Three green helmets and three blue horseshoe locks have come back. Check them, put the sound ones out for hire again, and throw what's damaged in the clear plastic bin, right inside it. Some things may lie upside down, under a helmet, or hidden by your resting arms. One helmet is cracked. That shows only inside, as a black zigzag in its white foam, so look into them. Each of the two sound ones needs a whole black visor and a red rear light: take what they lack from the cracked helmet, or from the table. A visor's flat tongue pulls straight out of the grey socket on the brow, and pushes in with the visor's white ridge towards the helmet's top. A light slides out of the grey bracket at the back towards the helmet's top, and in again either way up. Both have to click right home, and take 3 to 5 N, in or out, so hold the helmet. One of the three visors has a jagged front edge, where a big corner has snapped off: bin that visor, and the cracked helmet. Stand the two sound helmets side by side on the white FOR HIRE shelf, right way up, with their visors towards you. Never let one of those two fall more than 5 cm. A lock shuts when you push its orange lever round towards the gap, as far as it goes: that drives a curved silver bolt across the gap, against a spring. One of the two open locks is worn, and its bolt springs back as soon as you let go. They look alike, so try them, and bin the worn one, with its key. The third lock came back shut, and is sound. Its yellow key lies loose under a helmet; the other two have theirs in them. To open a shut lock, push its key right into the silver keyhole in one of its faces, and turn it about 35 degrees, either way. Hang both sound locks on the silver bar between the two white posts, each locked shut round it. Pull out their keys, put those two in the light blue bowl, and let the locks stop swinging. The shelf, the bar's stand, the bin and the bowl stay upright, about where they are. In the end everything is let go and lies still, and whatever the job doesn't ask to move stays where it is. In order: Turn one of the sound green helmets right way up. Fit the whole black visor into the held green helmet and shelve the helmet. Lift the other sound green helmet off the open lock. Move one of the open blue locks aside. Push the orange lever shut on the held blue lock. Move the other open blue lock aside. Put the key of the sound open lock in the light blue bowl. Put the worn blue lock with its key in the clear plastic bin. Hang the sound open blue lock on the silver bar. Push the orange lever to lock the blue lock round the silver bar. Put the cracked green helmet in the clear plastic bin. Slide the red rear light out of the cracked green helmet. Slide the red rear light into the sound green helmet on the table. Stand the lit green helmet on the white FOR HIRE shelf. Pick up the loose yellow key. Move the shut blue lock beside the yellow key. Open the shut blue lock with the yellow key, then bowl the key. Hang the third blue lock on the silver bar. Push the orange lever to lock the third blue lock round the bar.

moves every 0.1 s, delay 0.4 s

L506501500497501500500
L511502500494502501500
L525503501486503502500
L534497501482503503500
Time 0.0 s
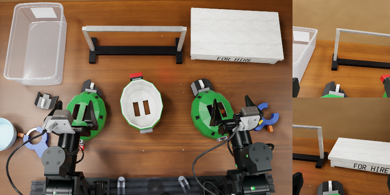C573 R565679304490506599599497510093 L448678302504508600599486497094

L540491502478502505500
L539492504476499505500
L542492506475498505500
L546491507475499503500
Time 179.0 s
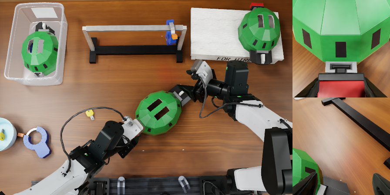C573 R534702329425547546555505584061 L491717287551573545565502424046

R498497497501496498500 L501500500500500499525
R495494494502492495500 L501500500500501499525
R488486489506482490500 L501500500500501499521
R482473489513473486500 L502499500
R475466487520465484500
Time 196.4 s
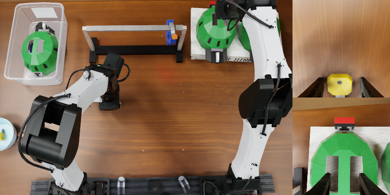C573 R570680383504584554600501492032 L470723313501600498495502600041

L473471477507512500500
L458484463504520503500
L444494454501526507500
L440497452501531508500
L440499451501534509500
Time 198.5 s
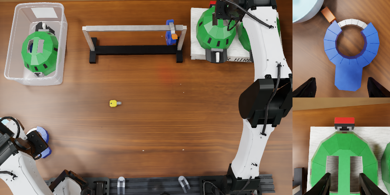C573 R570680383504584554600501492032 L407708272475595519577507563058

L505506498
L505506498
L505506498
L505504499
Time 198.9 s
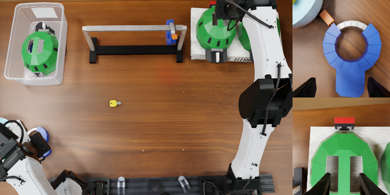C573 R570680383504584554600501492032 L407710272472593522579510561058

L503502500
hold
hold
hold
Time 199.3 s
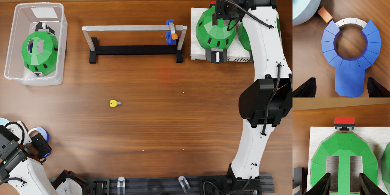C573 R570680383504584554600501492032 L407711272472593523579509560058

hold
L501503500499500498500
L502506500497500497500
L505514499495500493500
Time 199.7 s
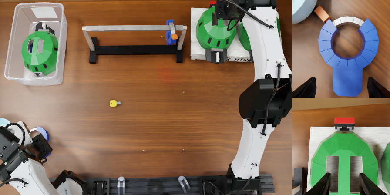C573 R570680383504584554600501492032 L408711272473593524580508559058

L507519498493500490500
L507522497492500489500
L507523497492500489500
L505518498493500491500
L505513498495500493500
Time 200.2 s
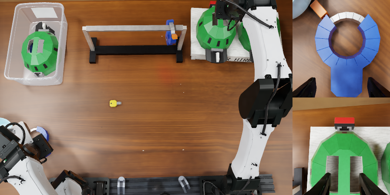C573 R570680383504584554600501492032 L409714271477595521580506559058

L502506500497500497500
L500502502
L500501502
hold
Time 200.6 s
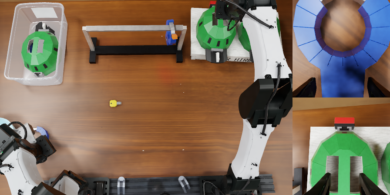C573 R570680383504584554600501492032 L411721270489599513581502559058

hold
L499500501499499499460
L499500501499499500460
L498499501500500500460
